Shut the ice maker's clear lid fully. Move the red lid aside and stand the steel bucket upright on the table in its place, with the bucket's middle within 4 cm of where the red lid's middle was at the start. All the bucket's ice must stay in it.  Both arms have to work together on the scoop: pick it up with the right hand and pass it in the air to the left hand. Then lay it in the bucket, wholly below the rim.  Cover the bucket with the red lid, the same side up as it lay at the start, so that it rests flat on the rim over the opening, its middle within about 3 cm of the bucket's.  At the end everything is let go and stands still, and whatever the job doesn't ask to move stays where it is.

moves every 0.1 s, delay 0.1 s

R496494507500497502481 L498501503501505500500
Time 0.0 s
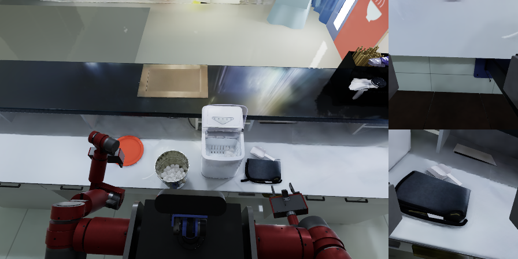C557 R608776346504537593596472507078e606745214 L389775374498600500600502498078e385753329

R492487515500494503480 L497503505501511500500
R486478524502490504493 L494505508501518501500
R482472531502487506500 L491507511502523502500
R481467536502485506500e586497561 L489508512503525502500
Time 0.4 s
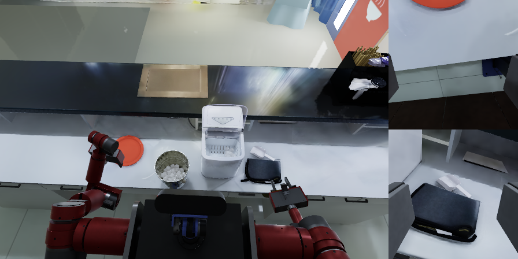C557 R602768355489536593596481519059e625746225 L388777378498600504596503471078e380752328

R479463539503484507500e580488570 L489508513503527502500
R480463540503483506500 L489508513502528502500
R481462540503484506500 L488508512502528502500
R482462540503485506500 L488508513503528502500
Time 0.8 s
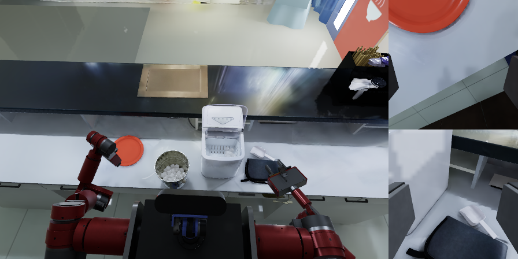C557 R593753372462530587590493542059e653740252 L384781385499600509573507433078e369750327

R483462541504485507500 L489508513503528502500
R484462541504485507500 L488508512502527502500
R484462541503486506500 L488508512502527502500
R484460542504486506500 L489508513503528502500
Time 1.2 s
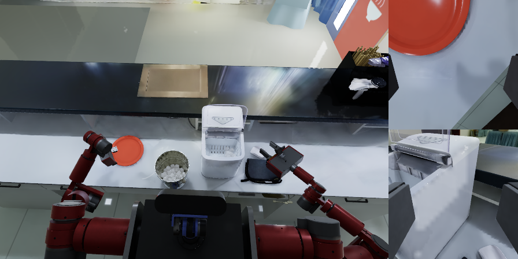C557 R584739388438521576578503563059e665726278 L381784391502599514537512408078e360746325

R485458542504486507500 L489508513503528502500
R487461540503487506500 L488508513502527502500
R488463537504488505500 L488508514502527502500
R487476527503490504500 L489507514503528501500
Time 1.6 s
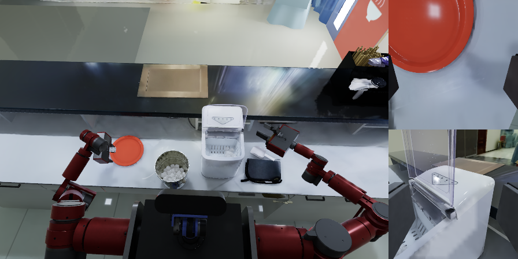C557 R578723405421510561562508578059e665712299 L377788398507598517493517402078e353741326

R489485520501493504500 L489507513503528501500
R494492510500497502500 L489508513502527502500
R498498503 L490507513502527502500
L490506513503526501500
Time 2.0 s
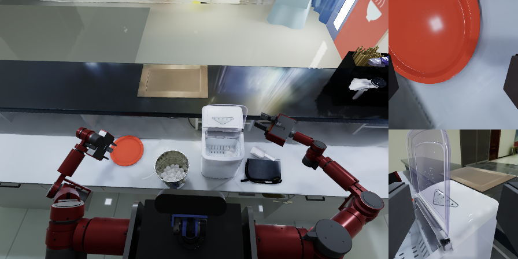C557 R575719410418507556557509582058e660714307 L373792404513598516450521416078e350736328

Re497512499 L491506512503524501500
Re496514499 L493504509502517501500
R499503500 L495503507501512501500
L498502503500506500500
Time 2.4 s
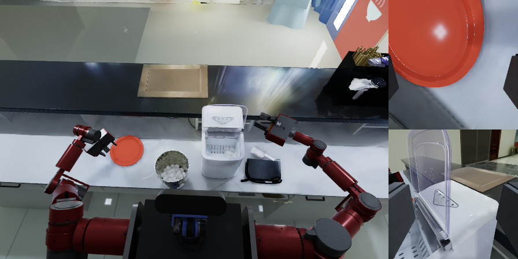C557 R575719410417507556556508582058e660716307 L370794408516597515429522433078e350732330

hold
hold
hold
hold
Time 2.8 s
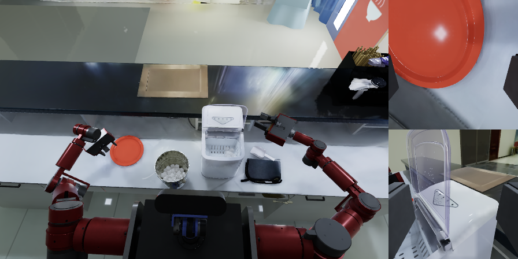C557 R575719410418507556557509582058e660716307 L370794408517597515427523435078e350731331

hold
hold
hold
R488500503 L500512497500499500460
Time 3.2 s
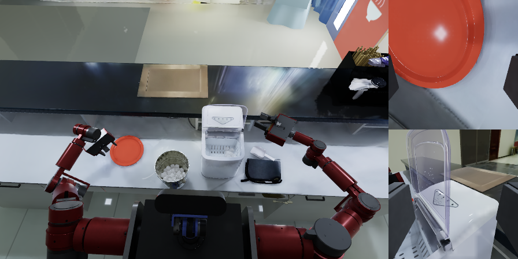C557 R575719410418507556557509582058e659717308 L370794408517597515427523435078e350732330

R476500506 L499524494500498500460
R471500507 L499533490500497500467
R470500509e482512517 L500538489500497501485
R472500511e480513517 L500533490499498500495
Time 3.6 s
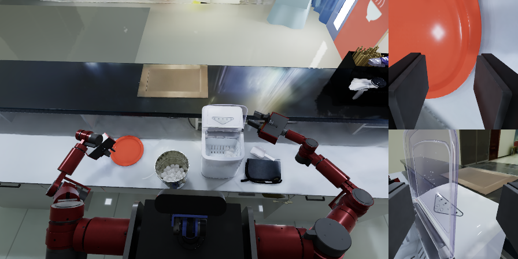C557 R566720413418507557557509582058e655718313 L370805406516597516430523433031e351736328

R475501512 L500526492
R476502513 L500521495
R477501513 L501518497500499500500
R487500506 L501513499
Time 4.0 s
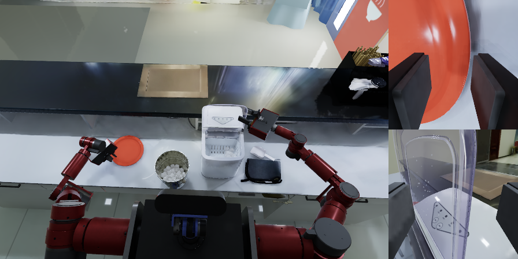C557 R556720419418507557557509582058e648722320 L370815403516597516431523432029e352740325

R496500501e495507501 L500510499
Re496508499 L500508499
L500508499
L500505500
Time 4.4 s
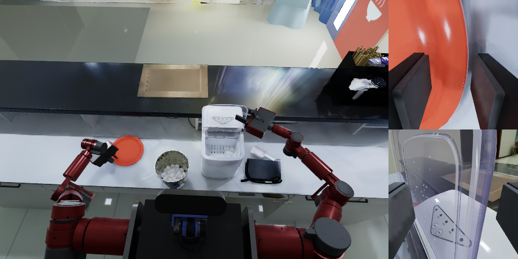C557 R553720420418507556557509582058e645723321 L369820403516597517431523431029e353742325

hold
hold
hold
hold
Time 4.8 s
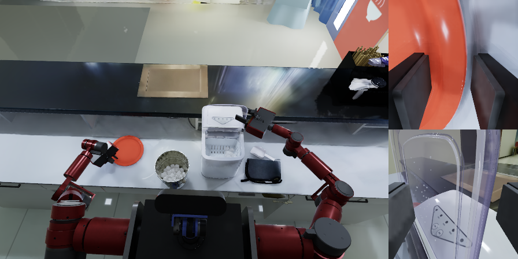C557 R553720420418507556557509582058e645723321 L370820403516597516431523431029e354742325

hold
hold
R500500500500500500487 L500500500500500500471
R500500500500500500487 L500500500500500500471
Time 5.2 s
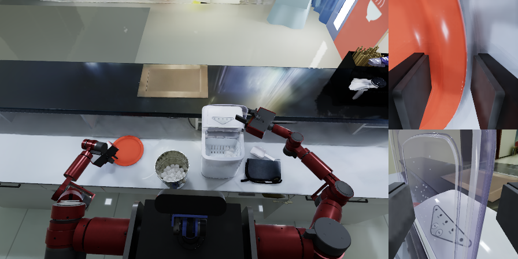C557 R554720420418507556557509582054e645723321 L370820403516597516431523431023e354742325

L500500499500500500483
L500500499500500500483
L500500500500500501483
hold
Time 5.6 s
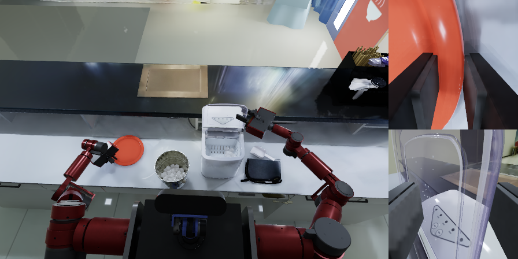C557 R554720420418507556557509582046e645724321 L369820403516597516431523431018e353742325

hold
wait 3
R500500493505499498500 L499487500
R500500486509498496500 L499475499
R502501480513498493500 L487477494500497500490
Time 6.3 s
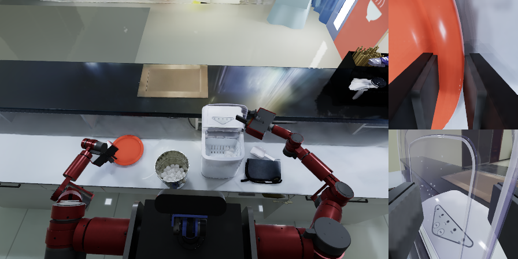C557 R553720417417506555555501583046e646725319 L370815403516597516431522431018e351741323

R503502475517497490500 L476483489500495500490
R503506474519497490500 L465491481500492500490
R503508474520497490500e505521480 L457497475500490500490
R502511475519497491500 L450500471499489500490
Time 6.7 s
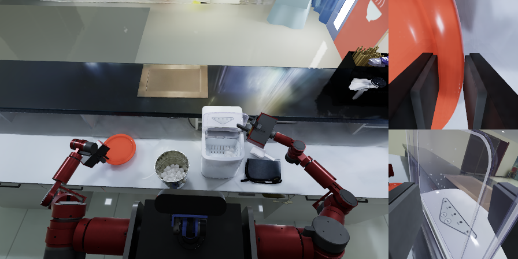C557 R553722406415505553549467581046e649731312 L356810396515597518439523424018e344739316

R501513477519497491500 L445501468499488500490
R501516478519497491500 L445501468500489501490
R502517480520497491500 L446501468500489501490
R501518482519497491500 L455502473499490500490
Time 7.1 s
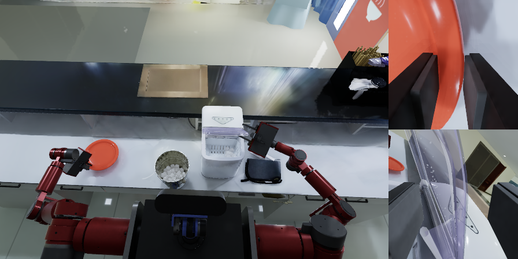C557 R554727398414503550539440570046e649738305 L335810385512597520452523416018e337738305

R500519484519498491500 L464502478499492500490
R500521487520498491500 L472506483500494501490
R500521488520498492500 L477510486500495501490
R500521491519498492500 L488514492499497500490
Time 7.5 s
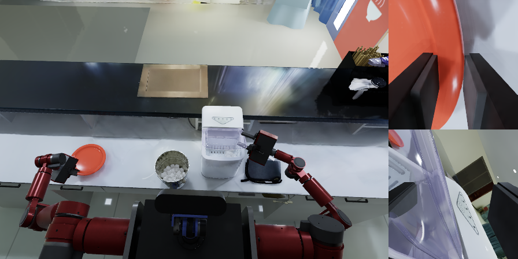C557 R554735391412501547525416548046e646746298 L320812377509597521461523411017e334737299

R500522492519498492500 L497517498
R502518494516498494500e472528486 L501515500
R502514496512499496500 L501512500
R508506496506500499500 L500506500
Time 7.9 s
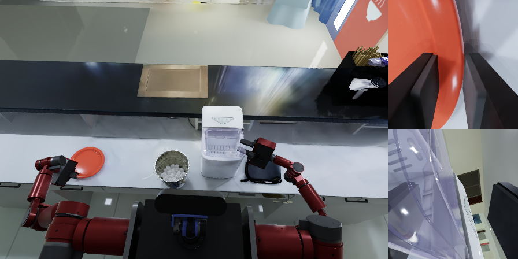C557 R554744388410501544511404524046e638755292 L318818376509598520463522410017e335738299

R513501494502500501500
R516501493
R517500493
R520500492
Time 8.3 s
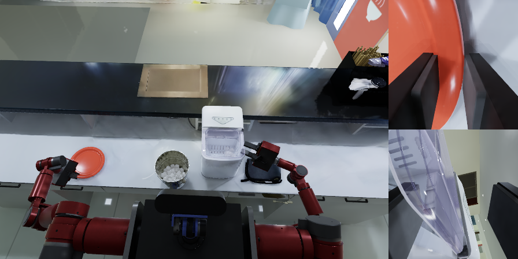C557 R560745384410499544511403520046e633760287 L318819376509598520463522410017e335738300

R521500492
R524501490e498505488
R527501489e498505487
R516499495
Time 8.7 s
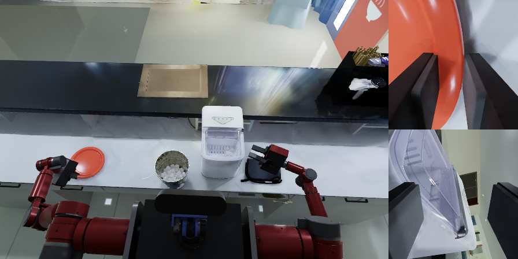C557 R569745380410499544510403520046e633761283 L318819376509598520463522410017e335738300

R504500499
hold
hold
hold
R506503502496505498481 L500500500500500500523
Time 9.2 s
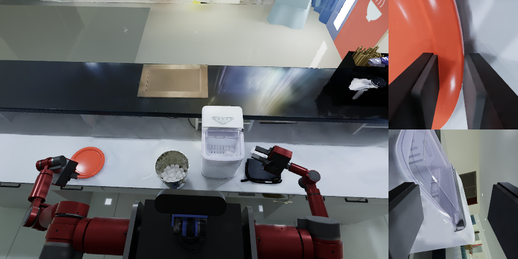C557 R571745379410499544511403520046e635761281 L318819376509598520463522410017e335739300

R512506504492509496481 L500500500500500500523
R518511503487512494494 L500500500501500500514
R523513504484516493500e523488481
R526515504483518492500e529481484 L500487500
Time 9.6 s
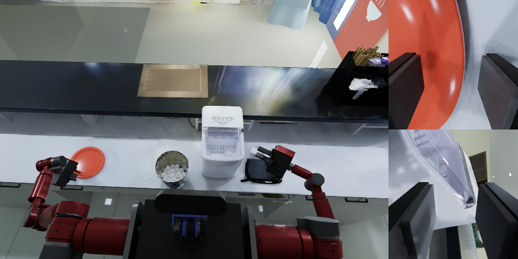C557 R579749381421516560510408537028e642756276 L318819376509597521463522410040e335738299

R527515505481519491500 L500473501
R527518505481518490500 L504464502500499500500
R528519507482518490500 L510459503
R527522510482518491500 L522464505500498501500
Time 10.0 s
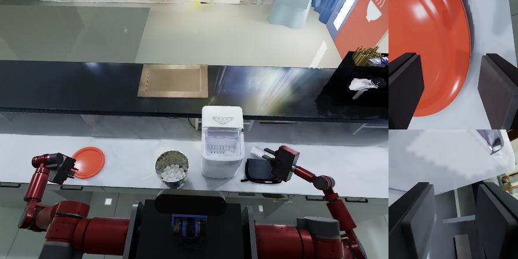C557 R590758383445544571516422561028e655745275 L321805376509598520464522409040e333736298

R526524512483519491500 L533470507499496501500
R524527515483519490500 L545474509499496501500
R522530517483518491500 L552474511499495501500
R517535519483518493500 L554474511499494500500
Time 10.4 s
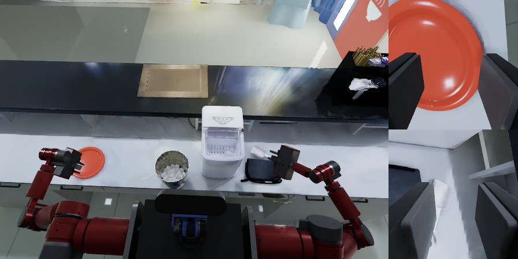C557 R603772388474571566528440575028e656739288 L339793378506598517472518406040e334735301

R516542520482519493500 L555473512499495500500
R513542521483517493500 L555473513499495500500
R512541520484516493500 L555472513499495500500
R509532516487513495500 L557473512499495500500
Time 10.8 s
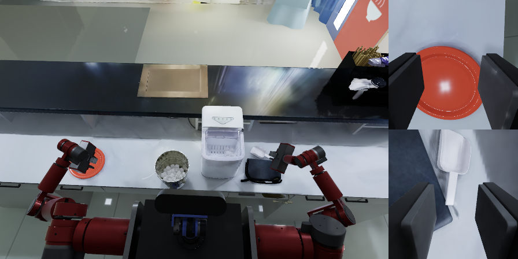C557 R612792395499588547545459579028e647740304 L363782381503599514481514403040e340736313

R505523512490509496500 L558473512500495500500
R501511506495505498500 L559475510500496499500
R497501502 L560477508500496499500
L560480503500497499500
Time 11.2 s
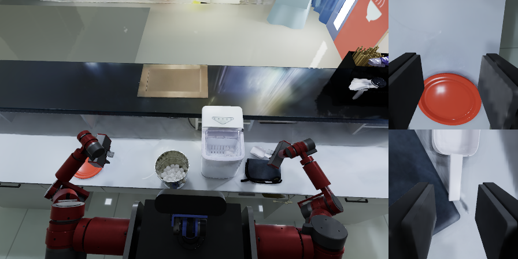C557 R613798398505592538551465578028e641740313 L387772383500599511490511401040e353737329

L562483500500499499500
L562487496
L563490492500500499500
L562493486
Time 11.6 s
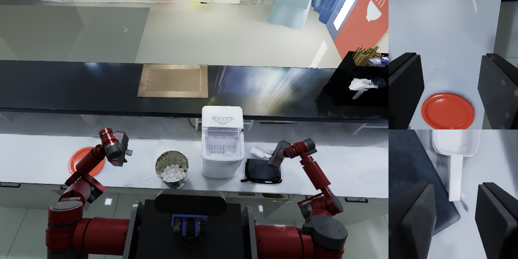C557 R613798398505592538551465578028e641740313 L413766380500599511493511401040e372737340

L561494482
L560495478
L559495475
L557495471
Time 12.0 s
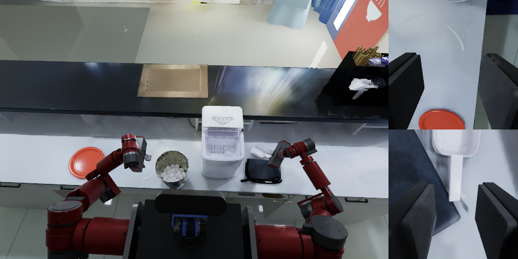C557 R613798398505592539551465578028e641740313 L437764370500599511493511401040e392739343

L555496468
L552496467
L548495468
L538496474
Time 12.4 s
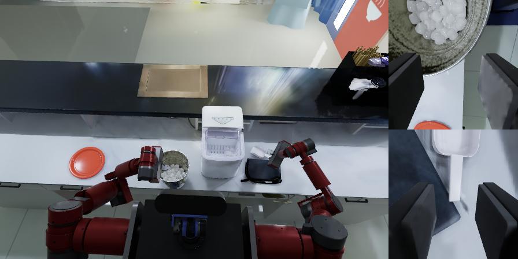C557 R613798398505592539551465578028e641740313 L458762356500599511493511401040e411740342

L530498480
L516499489
L504499497
hold
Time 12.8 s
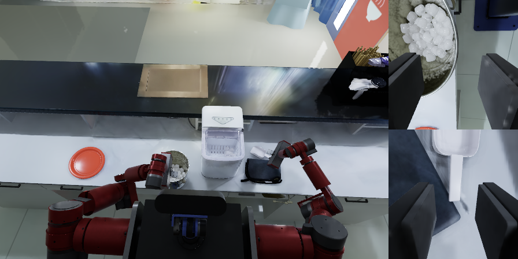C557 R613798398505592539551465578028e641740313 L465761351500599511492511401040e419739340

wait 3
R501512506501501500500 L501511499
R501523511501503500500 L501522500
R501529510499504500500 L499528501
R500531512500503500500 L498530501
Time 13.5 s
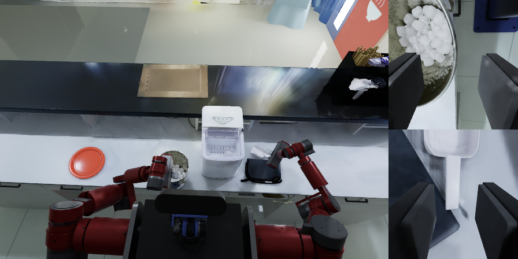C557 R614806402506592539554464576028e638741314 L466769351501599511492511401040e416743337

R500526510 L499528500
R500520506 L500525499
R500517505 L500523500
R500515505 L500522501
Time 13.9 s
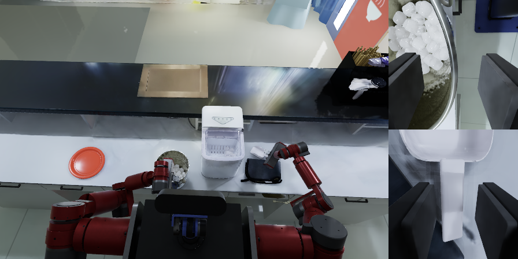C557 R614814406507591540555463575028e633743316 L466778352501599511492511401040e415750332

R500508503 L499513500
L499504499e501505494
Le502503496
hold
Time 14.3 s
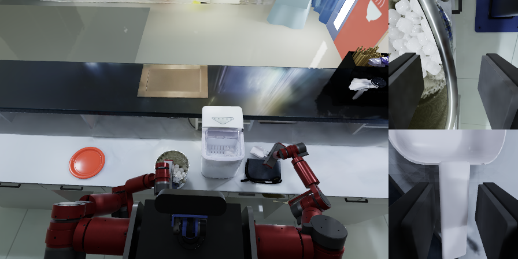C557 R614817407507592539555463575028e632743317 L466783352501599511492511401040e414753329

hold
hold
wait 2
R500500500500501500473 L500500500499500499460
R500500500500501500473 L500500500499500499460
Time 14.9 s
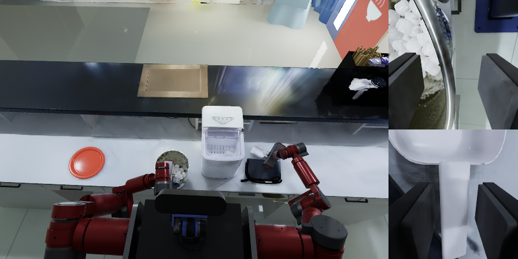C557 R614817407507592539555463575016e632743317 L466783352502599510492510401022e414753329

R500500500500500500485 L500500500500500500478
R500500499500500500485
R500500499500500500485
R501501500
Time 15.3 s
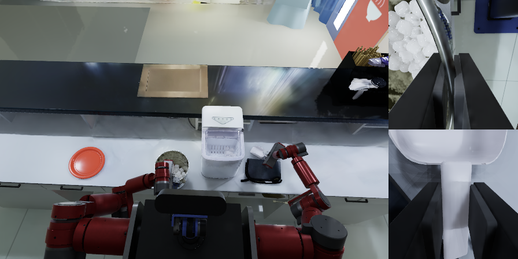C557 R614817407507592539555463575016e631743317 L466783352502599510492511401004e414753329

hold
hold
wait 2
R499488495 L499489500
R499477490 L498479501
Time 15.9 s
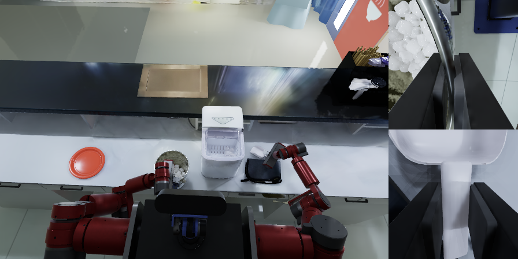C557 R614816406507592539555464575016e632743317 L465782352501599510493510401004e414753329

R499469490501499501490 L491481507
R498464490 L483486511e501502498
R497460492503497501490 L476492514e496505496
R495457494504495502490 L476497513
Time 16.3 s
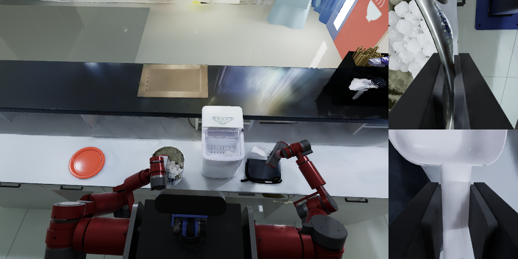C557 R612800401504591541553463576016e639741314 L459775356502599510492510401004e413752331

R495451494504495503490 L468499517
R493444495506494503490 L463500520
R493442494506493503490 L461500521
R493442494506493503490 L461499521
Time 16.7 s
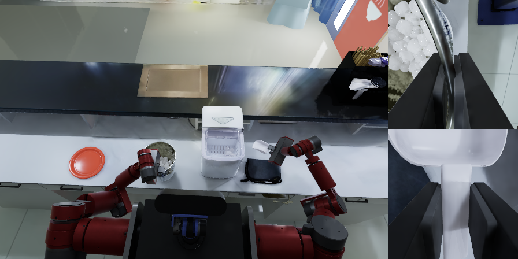C557 R609781398497589546548461578016e644737312 L446775363502600510492510401004e405752332

R493441495506493503490 L461499521
R492441494506493503490 L460499521
R485443494507493504490e497492511 L460499521
R478446495506492504490e491493516 L460499521
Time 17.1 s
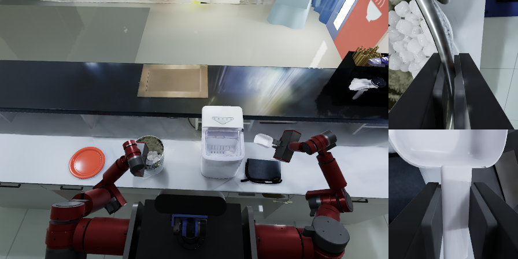C557 R604753395487584553540455580016e647731316 L428775374502600510492510401004e390750334

R462456496505492504490 L460499520
R452464497505492503490 L460499520
R445478497504493502490 L460499521
R441489498503494502490e461505523 L460499521
